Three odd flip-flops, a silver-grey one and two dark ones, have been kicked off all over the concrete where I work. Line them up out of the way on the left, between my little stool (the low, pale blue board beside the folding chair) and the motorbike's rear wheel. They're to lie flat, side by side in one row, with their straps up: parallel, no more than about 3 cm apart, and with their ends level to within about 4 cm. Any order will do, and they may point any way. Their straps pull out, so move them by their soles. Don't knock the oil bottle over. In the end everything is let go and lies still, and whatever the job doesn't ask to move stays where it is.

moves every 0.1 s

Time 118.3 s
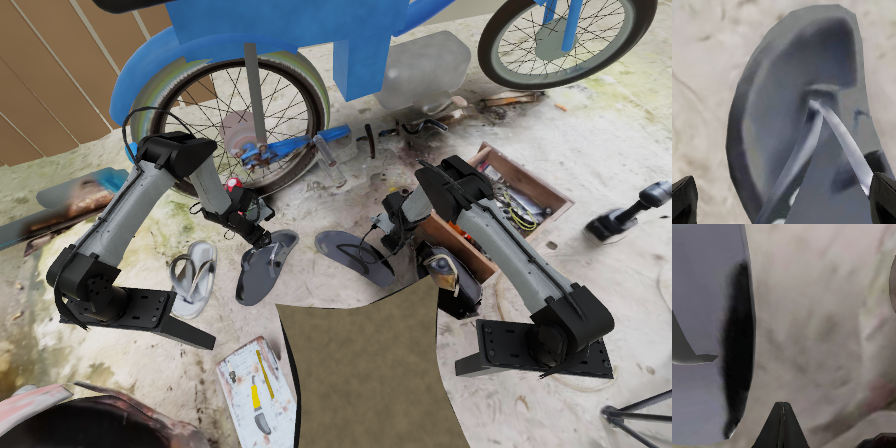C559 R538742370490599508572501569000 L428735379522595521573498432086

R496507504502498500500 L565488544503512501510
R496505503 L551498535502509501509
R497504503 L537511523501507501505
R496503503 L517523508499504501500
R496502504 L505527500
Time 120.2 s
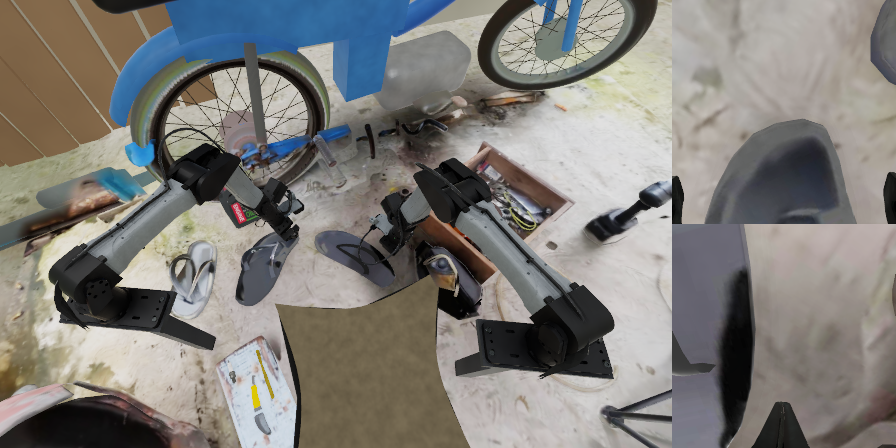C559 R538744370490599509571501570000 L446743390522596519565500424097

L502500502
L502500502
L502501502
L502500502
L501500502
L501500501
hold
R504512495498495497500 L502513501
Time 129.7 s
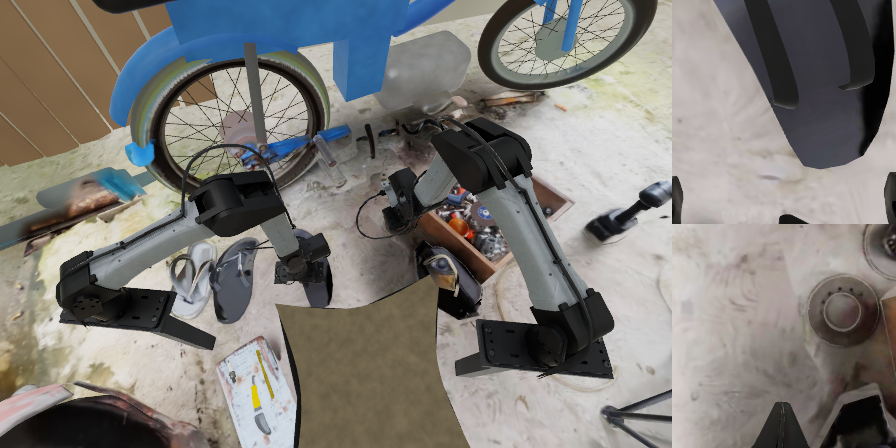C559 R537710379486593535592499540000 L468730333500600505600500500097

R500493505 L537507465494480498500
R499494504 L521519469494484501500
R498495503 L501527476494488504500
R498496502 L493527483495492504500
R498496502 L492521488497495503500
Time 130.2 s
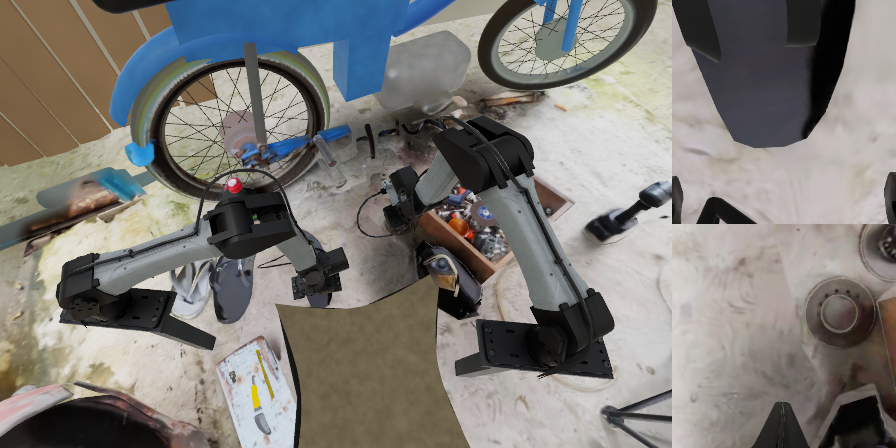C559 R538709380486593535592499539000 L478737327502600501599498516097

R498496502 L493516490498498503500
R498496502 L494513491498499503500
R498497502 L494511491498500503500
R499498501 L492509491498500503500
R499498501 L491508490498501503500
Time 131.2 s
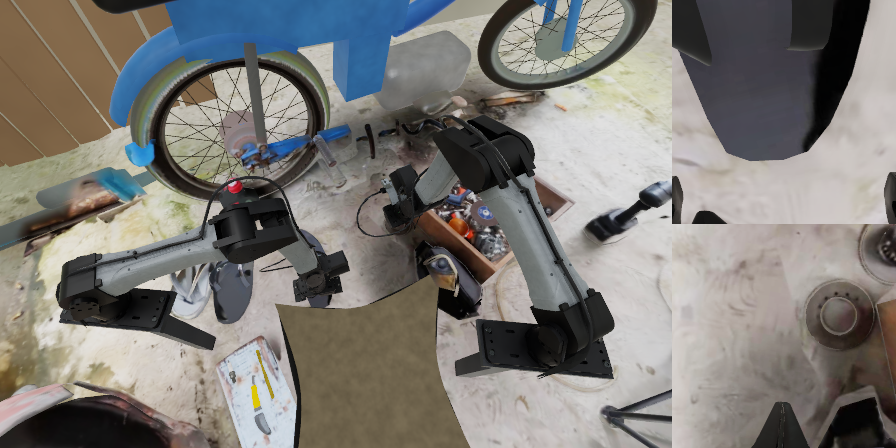C559 R537708380485592536592499540000 L479741327502600501598498518097

L492504491498501503500
L491504490498501503500
L492504491498501503500
L491504490498501503500
L491504490498501503500
L491504490498501503500
L491504490498501503500
L491504490498501503500
L490504490498501504500
L490504490498501504500
L491504490498501503500
L492504491498501503500
L491504491498501503500
L491504491498501503500
L491504491498501503500
L491504490498501503500
L491504490498501503500
L491504490498501503500
L490504490498501504500
L490504490498501504500
L490515491498501503500
L490527492498501503500
L487538492498502504500
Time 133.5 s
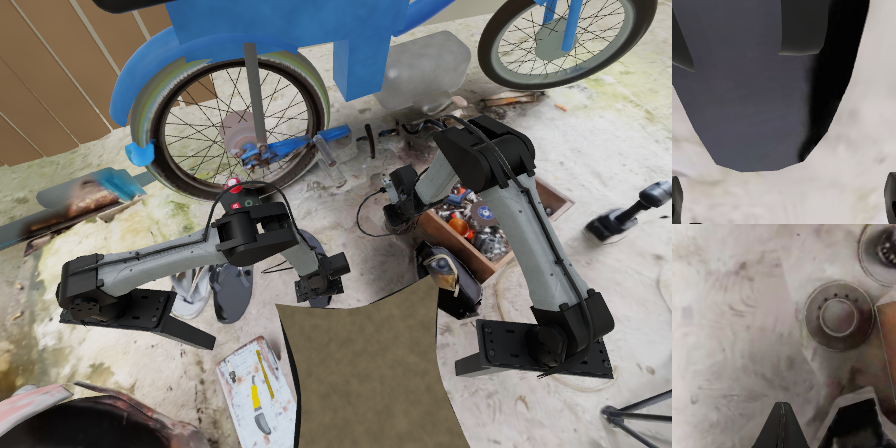C559 R537708380485592536592499540000 L479745327503600501598497518097

L484542492498502504500
L485537494498502504500
L488531497498502503500
L490518504498502503500
L490509511498502502500
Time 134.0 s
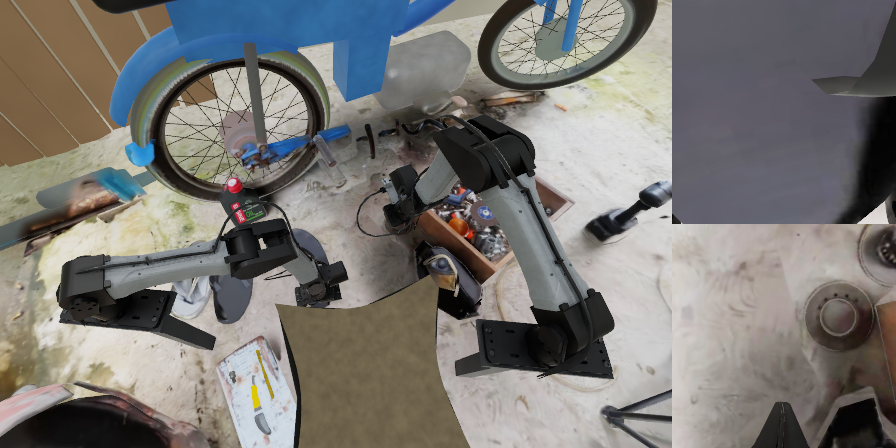C559 R537708380485592536592499540000 L477758327502600500598498518097

L489504516498502502500
L489503517498503502500
L487504515498503503500
L487504514498504503500
L489504507498504503500
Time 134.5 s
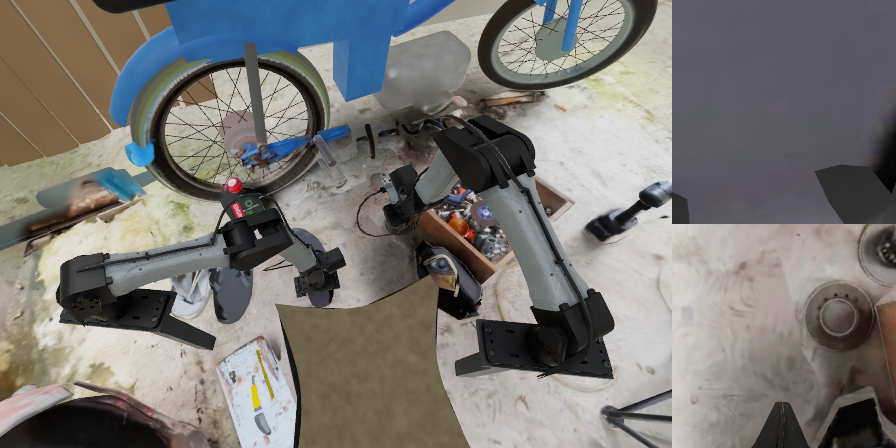C559 R537708380485592536592499540000 L476758336502600500598498519097

L491503501498504503500
L490504497499503503463
L490504496499502503463
L490504495499502503468
L489504495498502503470
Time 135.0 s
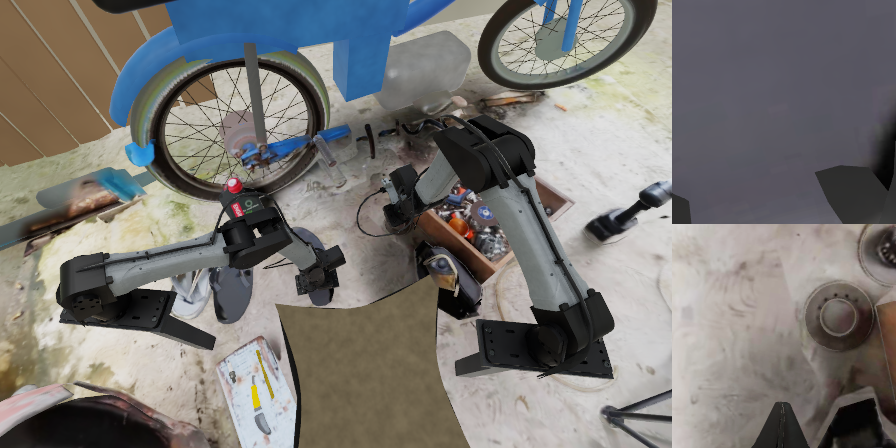C559 R537708380485592536592499540000 L476758336502600500598498518091

L489504495498502503470
L489504495498502503470
L489504495498502503490
L489504495498502503490
L491490496499503502490
L492476497500504501490
L480471493500508501490
L482468495501511498490
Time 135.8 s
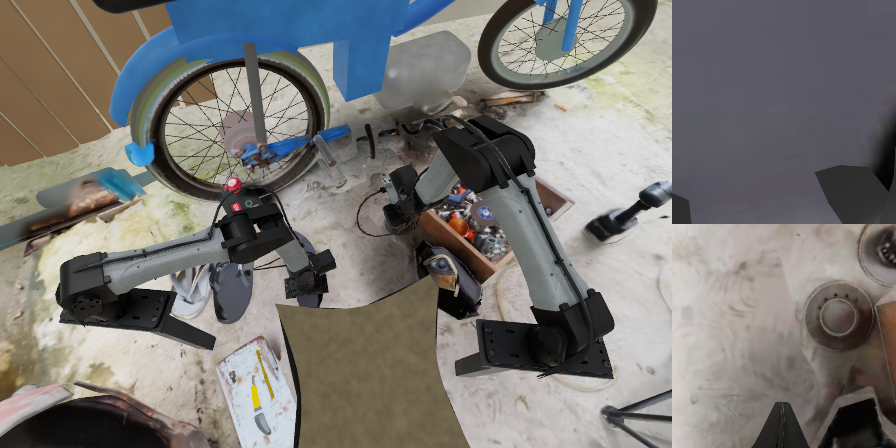C559 R537708380485592536592499540000 L465756331497600497599504512091

L495469502503511496490
L494474502503512496490
L489479500503514496490
L483482498503514497490
L479486496502514498490
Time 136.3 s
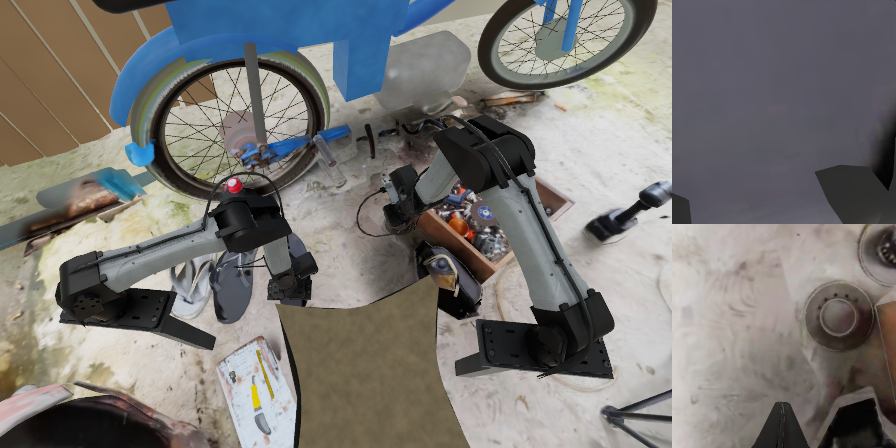C559 R537708380485592536592499540000 L453752327498600497600502496091

L478488495502515498490
L480489497502515498490
L480492497502515498490
L482496497502514498490
L482498496502512499490
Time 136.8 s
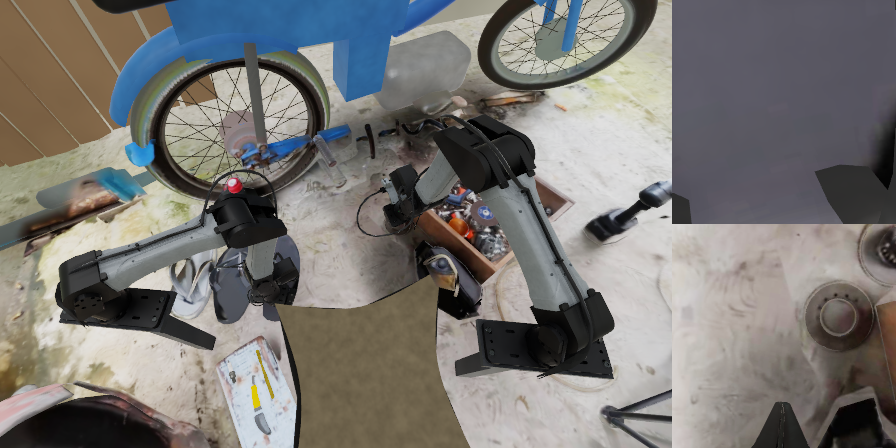C559 R537708380485592536592499540000 L441751323500600498598500479091

L481501495501510500490
L479507493500508502490
L481510494500505502490
L487509496501504501490
L493507500501503500490
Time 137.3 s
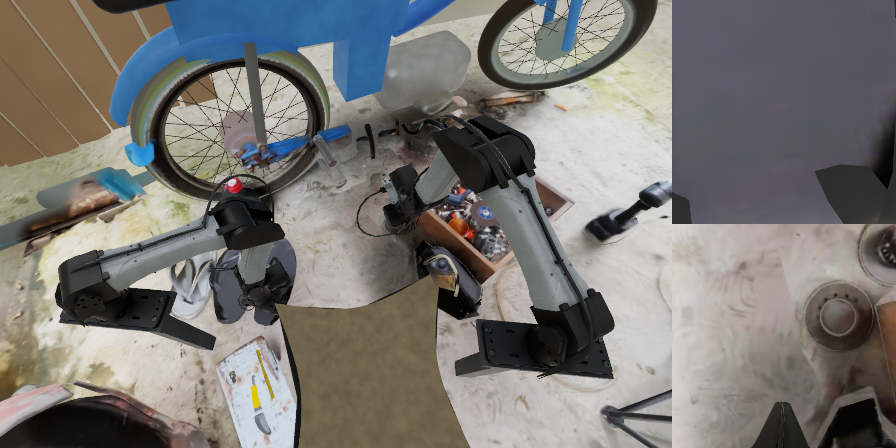C559 R537708380485592536592499540000 L433755320499600497596501471091

L495503502
L495502504
L496500504
L494500503
L495500503
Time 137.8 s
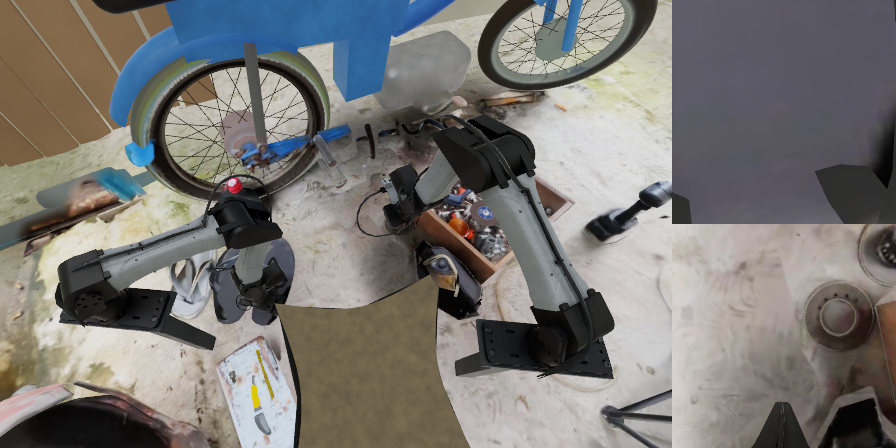C559 R537708380485592536592499540000 L431756321500600498595500470091

L496499502
L497498501
L499498500
L499498500
L499498500
L499498500
L499498500
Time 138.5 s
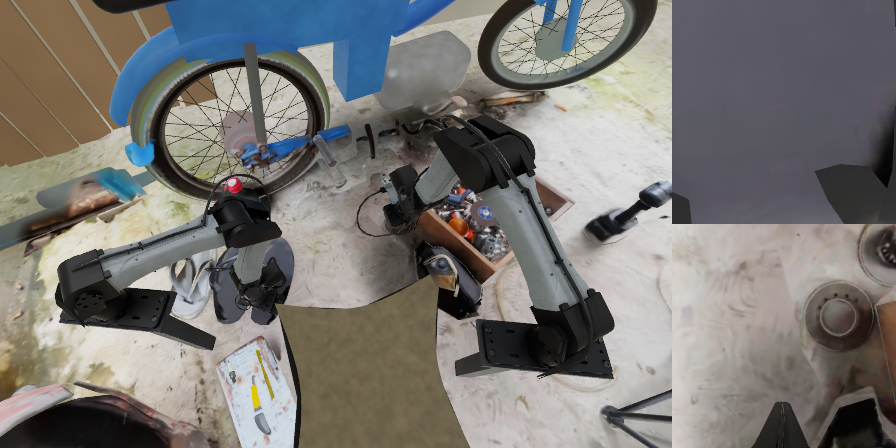C559 R537708380485592536592499540000 L431756321500600498595500470091

L499498500
L499498500
L500498501
L501498502
L501499502
L501499502
L502499502
L501499502
L502499502
L501499502
L501499502
L501499502
L502499502
L501499502
L502499502
L502499502
L502499502
L501499502
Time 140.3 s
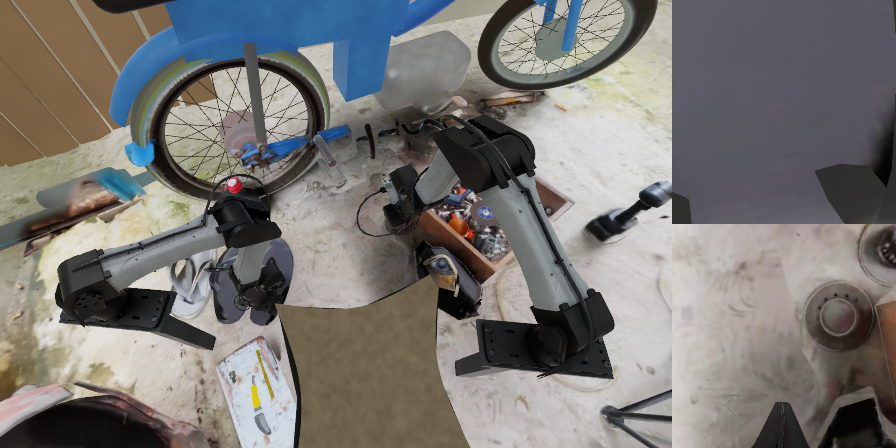C559 R537708380485592536592499540000 L430756321500600498595500470091

L502499502501500500514
L501499502501500500508
L502499502501500500507
L502499502
L502499501
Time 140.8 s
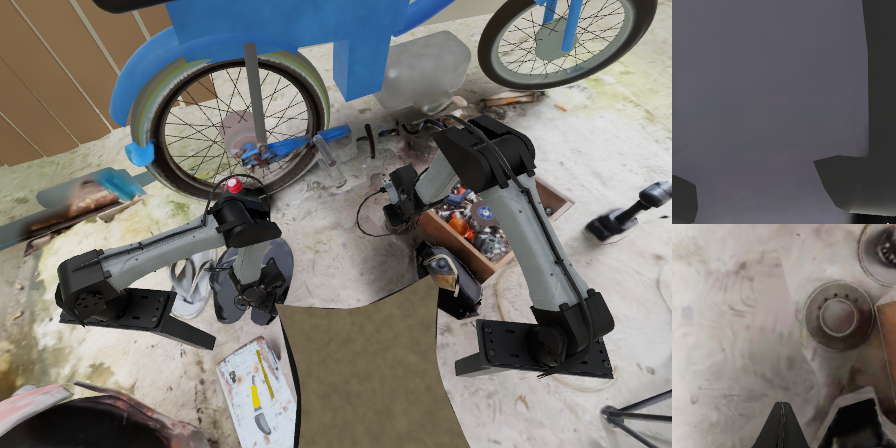C559 R537708380485592536592499540000 L430756321499600499595500470097

L502499501
L502499501
L502499501
L504487499
L506476497501500498500
L509458501
L516447507502499496500
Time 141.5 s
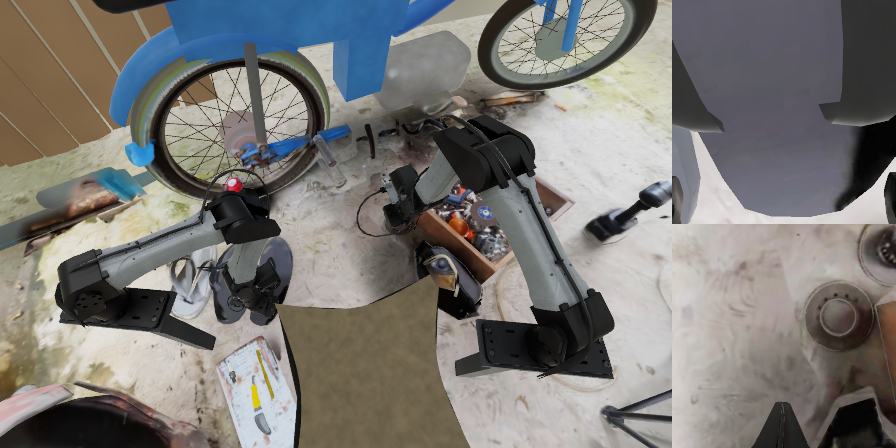C559 R537708380485592536592499540000 L427748318498600498595502469097

L516442516505498495500
L511442520507497495500
L496446526510495496500
L485449534513493496500
L479452539515492497500
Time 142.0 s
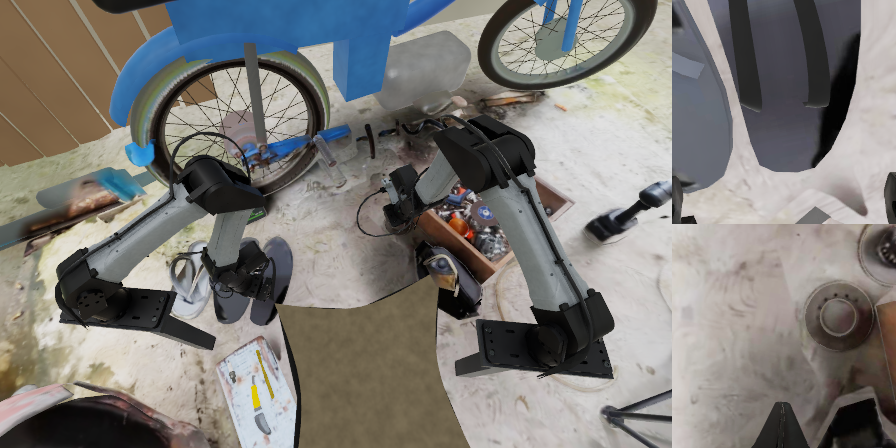C559 R537708380485592536592499540000 L427725327505599509597498476097

L477452540516494498500
L479452540516495499500
L479453540516496499500
L483460534514497499500
L486467528512498500500
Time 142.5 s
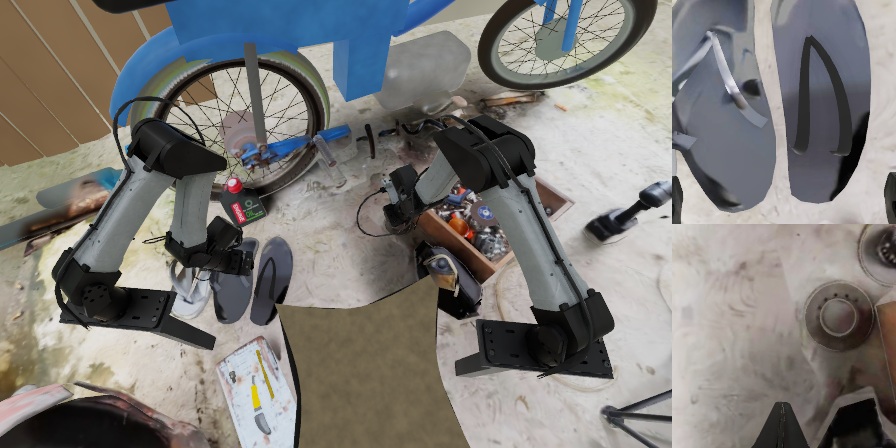C559 R537708380485592536592499540000 L418708341506595529599498485097

L492480517507500501500
L498489511505501500500
L501494508503501500500
L501495506
L501496506
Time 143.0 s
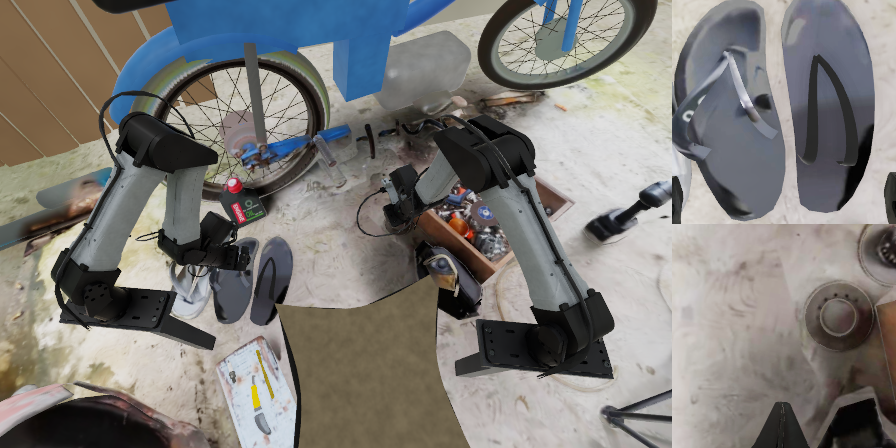C559 R537708380485592536592499540000 L416705343505594533599500485097

L501496505
L502496505
L502496505
L501496505
L502496505
L502496505
L502496505
L502496505
L502496505
L501496505
L501498504
L500499502
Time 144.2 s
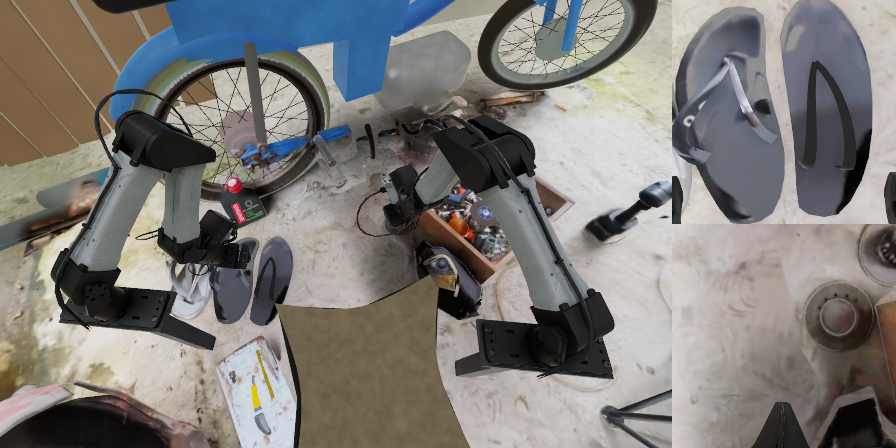C559 R537708380485592536592499540000 L417704344506594534599500485097

hold
hold
hold
hold
hold
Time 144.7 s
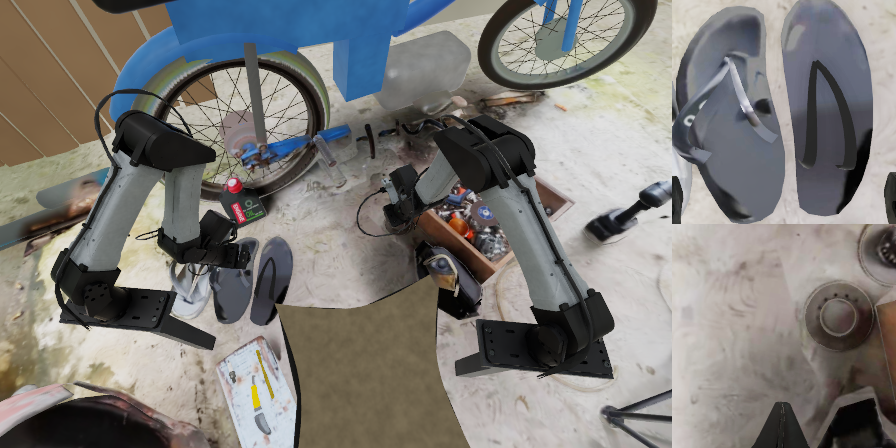C559 R537708380485592536592499540000 L416704344505594534599500485097

hold
hold
hold
hold
hold
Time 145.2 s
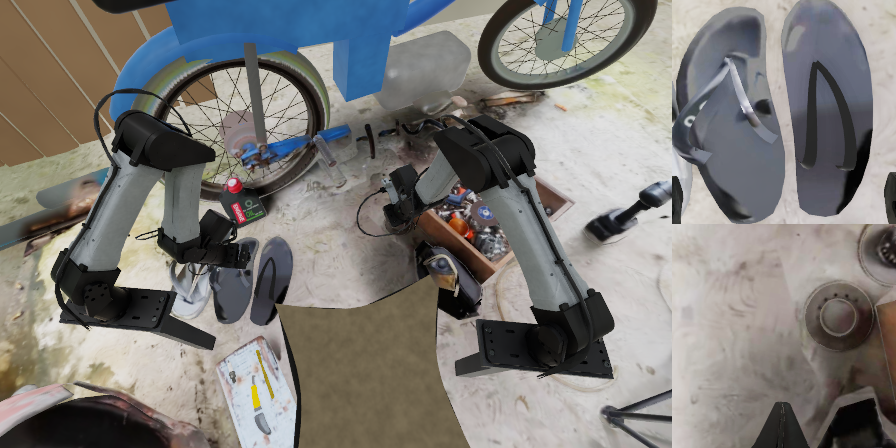C559 R537708380485592536592499540000 L416704344505594534599500485097

done
